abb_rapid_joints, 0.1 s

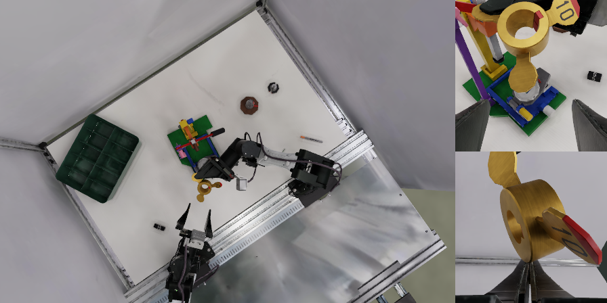R joints 37 101 48 74 -66 -85, 260 65 297, -24 96 15, -23 -21 95, 2. L joints -41 21 31 -15 10 7, 165 127 279, 62 -78 -6, -78 -61 -12, 67. Camera 205 -15 1425, 6 -4 -100, -56 -83 0
T_ROB_R: MoveAbsJ [36.6,100.8,48.4,74.4,-66.0,-85.0], vmax, fine, tool0;
T_ROB_R: g_MoveTo 2.5;
T_ROB_L: MoveAbsJ [-40.9,21.2,31.5,-14.5,10.3,7.5], vmax, fine, tool0;
T_ROB_L: g_MoveTo 66.6;

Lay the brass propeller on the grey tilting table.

T_ROB_R: MoveAbsJ [38.2,100.4,46.2,68.6,-65.1,-90.4], vmax, fine, tool0;
T_ROB_R: g_MoveTo 0.0;
T_ROB_L: g_MoveTo 67.5;
